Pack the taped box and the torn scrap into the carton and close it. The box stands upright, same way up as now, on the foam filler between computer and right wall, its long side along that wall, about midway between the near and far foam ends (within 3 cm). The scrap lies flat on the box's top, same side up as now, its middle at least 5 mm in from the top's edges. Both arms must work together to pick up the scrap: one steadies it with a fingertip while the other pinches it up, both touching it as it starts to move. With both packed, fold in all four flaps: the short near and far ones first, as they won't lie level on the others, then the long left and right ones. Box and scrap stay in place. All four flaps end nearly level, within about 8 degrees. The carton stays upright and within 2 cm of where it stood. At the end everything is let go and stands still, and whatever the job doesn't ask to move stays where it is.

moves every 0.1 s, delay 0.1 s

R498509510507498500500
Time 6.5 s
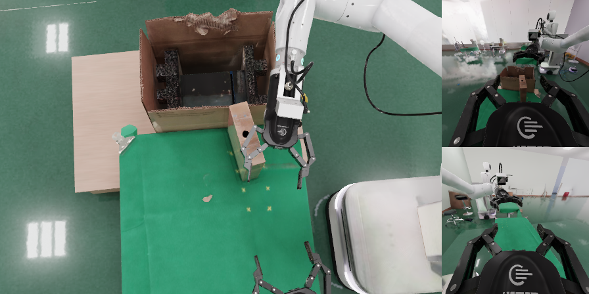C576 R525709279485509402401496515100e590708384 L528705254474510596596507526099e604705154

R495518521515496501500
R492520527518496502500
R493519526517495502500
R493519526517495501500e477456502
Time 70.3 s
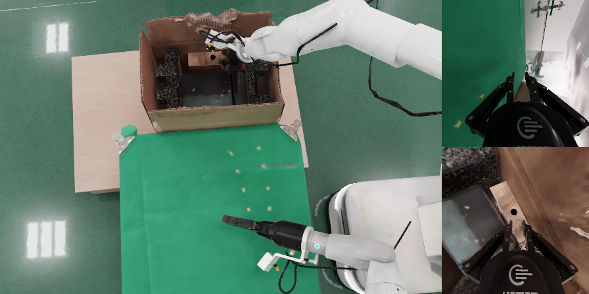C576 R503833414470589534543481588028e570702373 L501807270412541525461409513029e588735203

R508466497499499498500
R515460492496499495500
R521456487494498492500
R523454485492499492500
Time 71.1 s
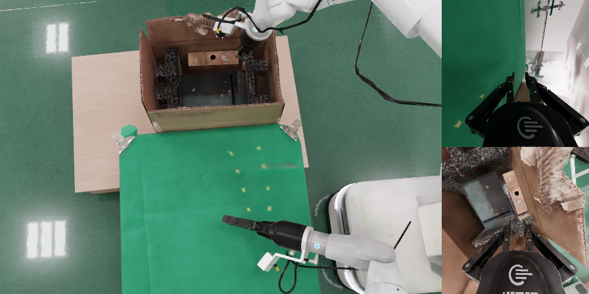C576 R518802403487598517532488594028e577677387 L501807270412541525461409513029e588735203

R521454481492499491500
R511472488495499496500e500493500
R501490495e502501501
R503500502
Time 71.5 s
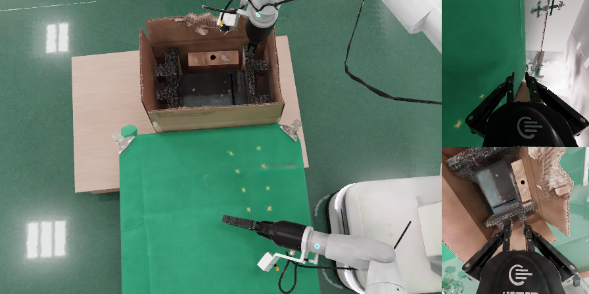C576 R523788397494600508529494595028e578671387 L501807270412541525461409513029e588735203

R504501502
R502500501
R502500501
hold
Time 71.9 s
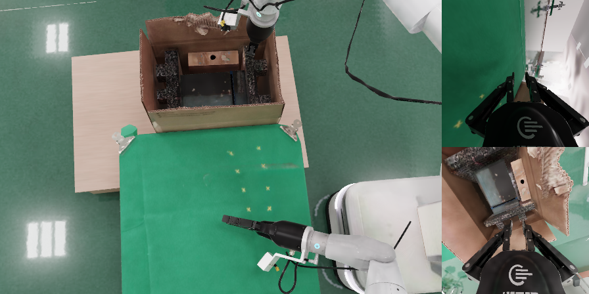C576 R524788397495600508529494595028e578671387 L501807270412541525461409513029e588735203

hold
hold
R516482497499499497484
R532465493497498495484
R539463494497499496477
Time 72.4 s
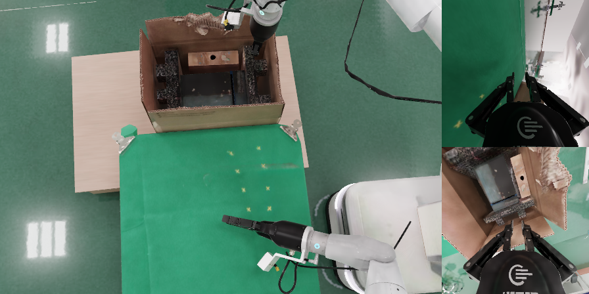C576 R529783396498600507528494596019e580670389 L501807270412541525461409513029e588735203

R542469496497499496485
R540486500498499496495
R535499502499500497500
R532505503499501497500
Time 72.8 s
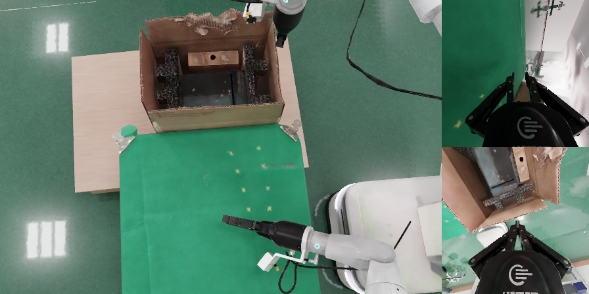C576 R545774394504600504526495596000e590667393 L501807270412541525461409513029e588735203

R521518503e512500505
R509531501e505502502
R502526499
R489522498
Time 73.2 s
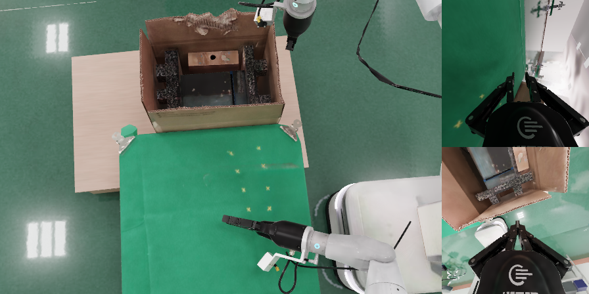C576 R552782395506600503527495596000e594668395 L501807270412541525461409513029e588735203

R478522498500500501500
R481514497
R481508497501499501500
R471506497501499502500
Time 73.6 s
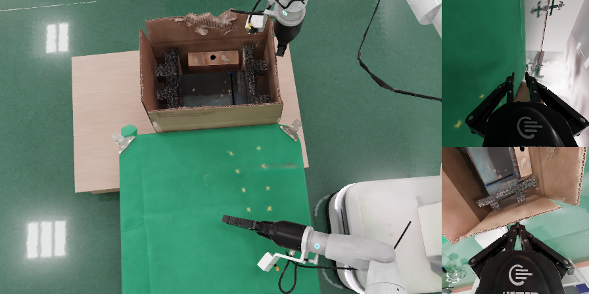C576 R546789395504600503527496596000e588670393 L501807270412541525461409513029e588735203

R464506496
R466511496500500502500
R466516495
R470517495
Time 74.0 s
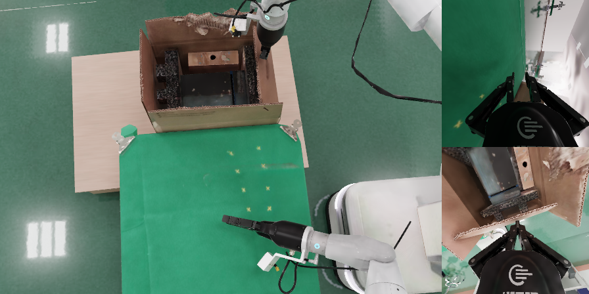C576 R533792394502600504527495596000e578671387 L501807270412541525461409513029e588735203

R473521495
R475526495500500501500
R480524495
R486527496501499502500
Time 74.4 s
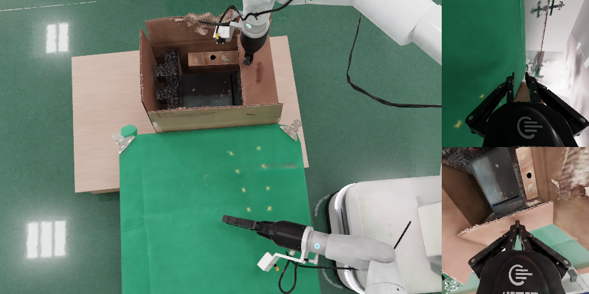C576 R522801394501600505527495596000e568678379 L501807270412541525461409513029e588735203

R488533496501499503500
R493527497
R497517498500500502500
R498513498
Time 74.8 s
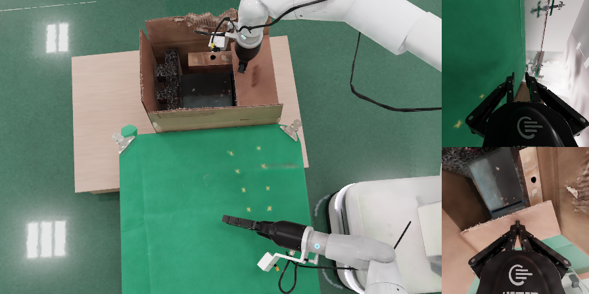C576 R518811393498600505526495596000e565684375 L501807270412541525461409513029e588735203

R500496501
R499479501
R484474498501500504500e505483508
R473479496502500507500e503487505
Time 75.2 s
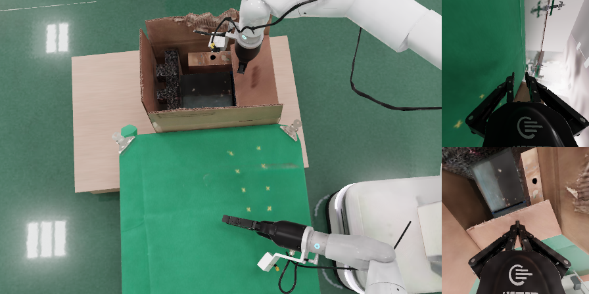C576 R517808392496600506527496596000e566682377 L501807270412541525461409513029e588735203

R467481494501499507500
R466481494501499507500
R466482493501500507500
R465482491501499507500
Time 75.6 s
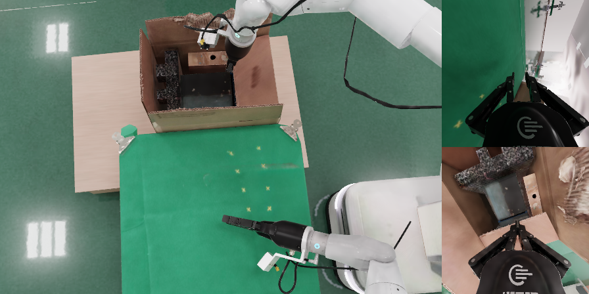C576 R505801390487599507528496596000e566678378 L501807270412541525461409513029e588735203

R477488494501499505500
R477488494501499505500
R472485494501499506500
R466482493501499507500
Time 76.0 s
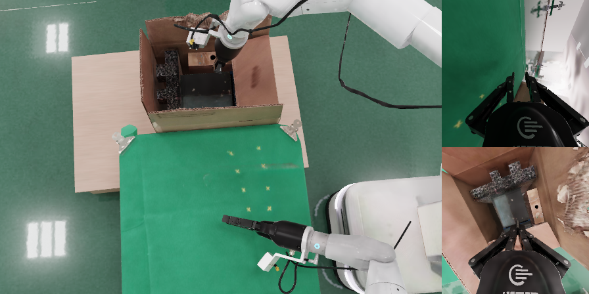C576 R495795388480598509527497596000e565676376 L501807270412541525461409513029e588735203

R477488494501500505500
R477488495501500505500
R472485494501499506500
R465481492501499507500
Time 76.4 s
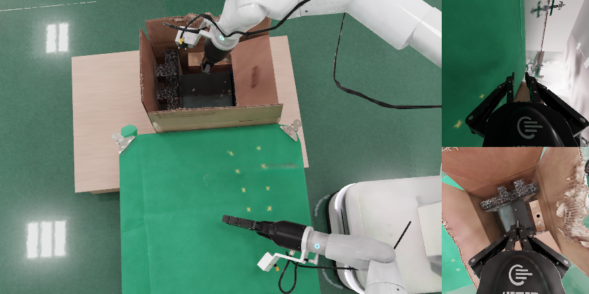C576 R485790385472596510527498596000e563674375 L501807270412541525461409513029e588735203

R476487494501500505500
R476487494501500505500
R472485494502499506500
R465481492502499507500
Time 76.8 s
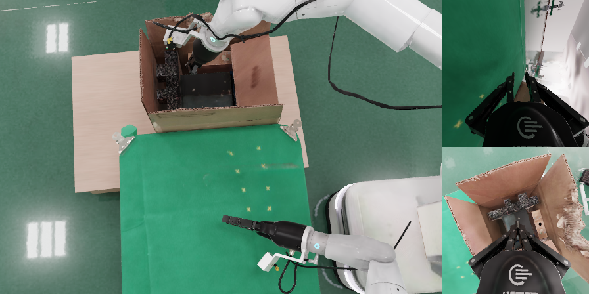C576 R475785383465593511527499596000e561673372 L501807270412541525461409513029e588735203

R477488494501499505500
R478488494501500505500e496502495
R472485494501500506500
R467483491501499507500
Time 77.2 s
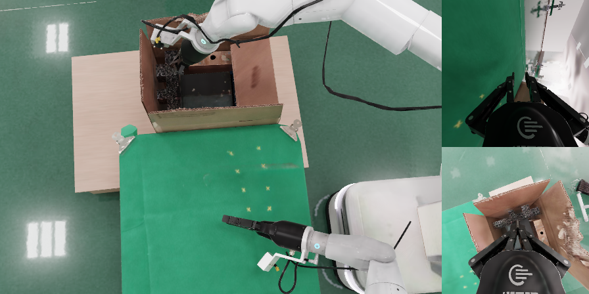C576 R464779381458590513527499596000e558673369 L501807270412541525461409513029e588735203

R479489494501499504500
R477492495501500505500
R469491495502500508500
R467491492502499509500
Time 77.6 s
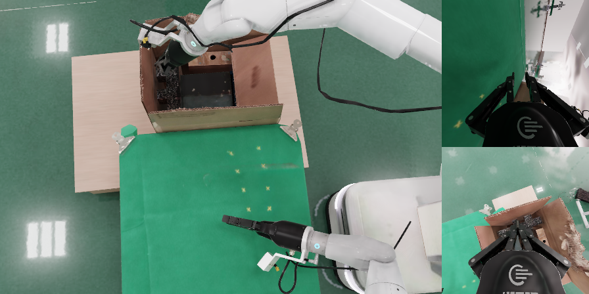C576 R453774379450585514527500596000e556673366 L501807270412541525461409513029e588735203

R467496494503499510500
R465502496504499512500
R471504495504498510500
R479516496503498509500
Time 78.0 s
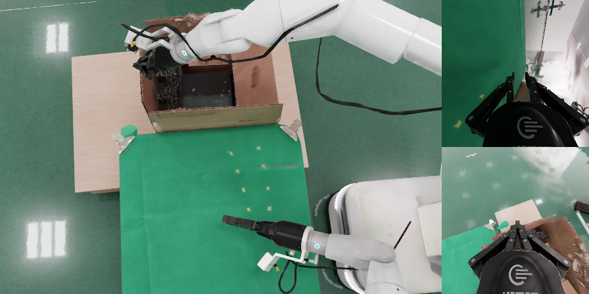C576 R439772377437576517527501596000e554678363 L501807270412541525461409513029e588735203

R481526497503499510500
R496538498504499505500
R505539497503498502500
R505525499
